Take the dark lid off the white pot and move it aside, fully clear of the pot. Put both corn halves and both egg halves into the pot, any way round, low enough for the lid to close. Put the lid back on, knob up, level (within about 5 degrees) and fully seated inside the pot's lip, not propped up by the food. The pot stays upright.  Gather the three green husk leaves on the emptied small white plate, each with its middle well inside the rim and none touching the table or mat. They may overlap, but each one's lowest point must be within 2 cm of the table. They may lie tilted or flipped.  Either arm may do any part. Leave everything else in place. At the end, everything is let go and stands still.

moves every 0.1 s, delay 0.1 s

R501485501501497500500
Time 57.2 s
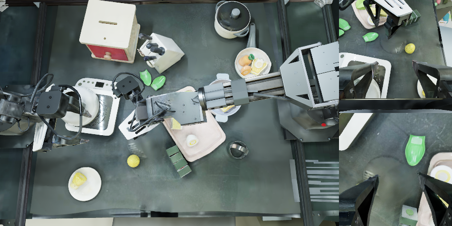C579 R483667275479598504578515561059 L450642268567573487499519598059

R502470501501494499500
R506458508502487499500
R508449514502483501500
R513453521503482502500
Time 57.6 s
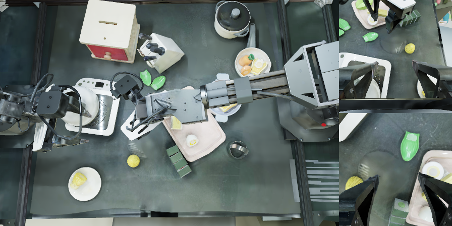C579 R486662276483599504571509570059 L450642268567573487499519598059

R517460526503481501500
R522469528503482500495
R525476529502483500495
R526480530502483500495
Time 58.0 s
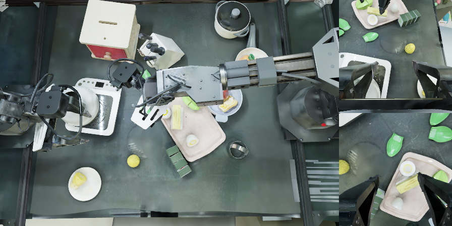C579 R493651285484599505552505585056 L450642268567573487499519598059

R526482530502483500500
R527484530502483500500
R527485530502483499500
R527485530502482499500
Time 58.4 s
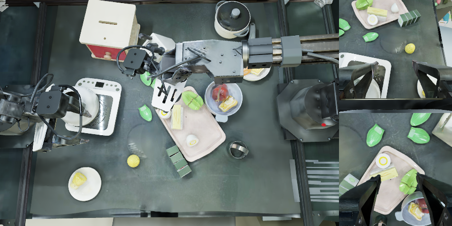C579 R502647296485599505532500595053 L450642268567573487499519598059

R527487530502482499500
R526487530502482500500
R526489531501483500500
R526490530501483499495
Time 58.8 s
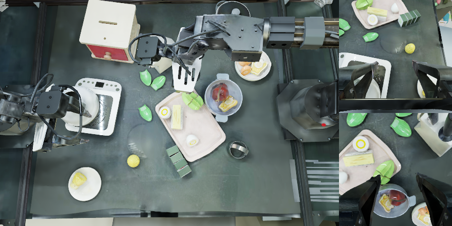C579 R511644307487599505508496600053 L450642268567573487499519598059

R526491532501483499495
R526492531501482499500
R526492531501482499500
R525494532501482499500
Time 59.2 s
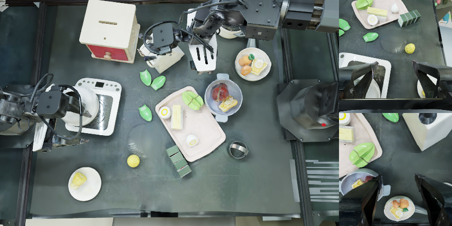C579 R520642319489599504485494599049 L450641268567573487499519598059

R525494532501482498500
R524494531501482499500
R524496532501482499500
R524496532500482499500
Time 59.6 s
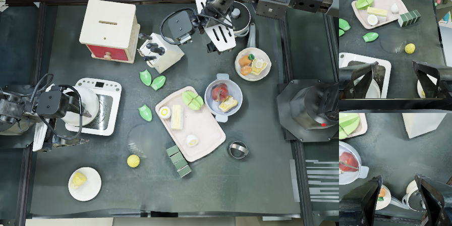C579 R528641331491599504461492592049 L450641268567573487499519598059

R524496532500483499500
R523498532500483499500
R522497533501482499500
R521498533500482499500
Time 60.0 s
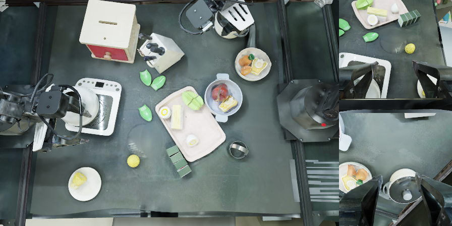C579 R537641343493600504440493580049 L450641268567573487499519598059

R520498535500482499500
R520500536500482499500
R520500537500482498500
R519502536500483498500
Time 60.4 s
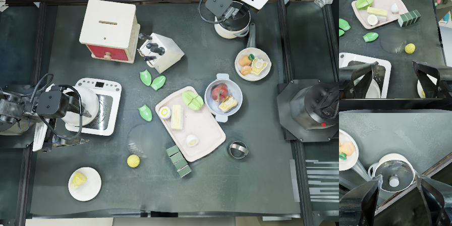C579 R545641355495600504423494563049 L450641268567573487499519598059

R518503535500484499500
R511502524500490500500
R511506521499490499500
R509507519499487499500
